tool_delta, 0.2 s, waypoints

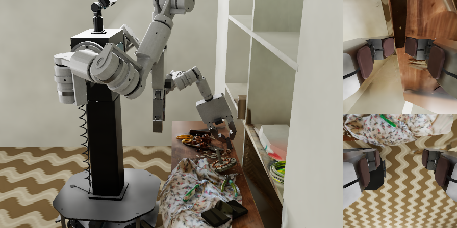R -45 534 1360, -2 100 0, -9 -1 -100, 101. L 309 865 1964, 42 89 20, -91 40 13, 22. Camera 889, 0 34 94, 100 0 0

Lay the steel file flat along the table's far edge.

R500500500 L500500500500500500507
